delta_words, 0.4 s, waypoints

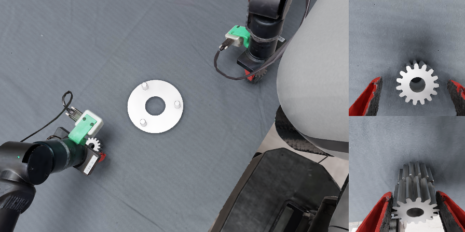R 203 662 294, 14 98 -15, 69 1 72, 42. L -197 681 109, 17 95 26, 83 1 -56, 68. Camera 708, 0 96 26, 100 0 0

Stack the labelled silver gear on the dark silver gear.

R right 1 down 1 tipaway 0 open 26 L right 3 down 8 away 2 tipaway 0 close 41
